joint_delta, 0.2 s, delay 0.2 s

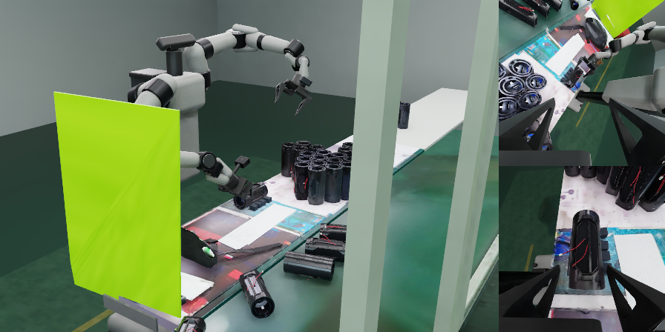R joints -22 58 -65 -132 13 28 -26, 265 33 59, 0 72 -69, 100 -3 -4, 79. L joints -91 86 -77 -105 61 47 -78, 321 253 353, -5 -70 -71, -70 -48 53, 89. Camera 1313 -1445 828, -53 77 -34, 82 57 0

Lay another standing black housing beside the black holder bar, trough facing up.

R419579483444569485501511 L500500500500500500500501
